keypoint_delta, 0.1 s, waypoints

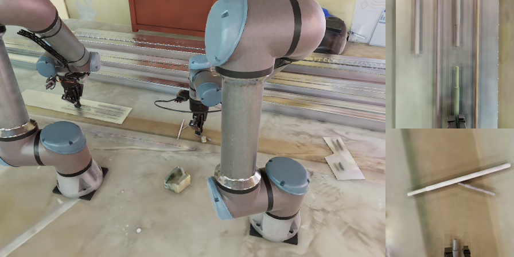R 23 765 875, 0 100 0, 44 0 90, 12. L -537 774 1070, 0 100 0, -30 0 -95, 4. Camera 795, 0 65 76, 100 0 0

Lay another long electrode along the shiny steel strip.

R501516499502500502499500494 L499501499498501491503501510
